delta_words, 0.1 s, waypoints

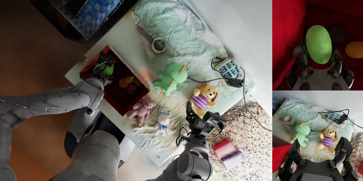R 288 614 -181, 31 58 75, 92 1 -38, 121. L -152 774 -38, 10 94 33, 86 9 -51, 75. Camera 810, 1 98 -18, 100 -1 0

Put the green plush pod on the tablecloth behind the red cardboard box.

L down 2 near 1 tipaway 0 close 41
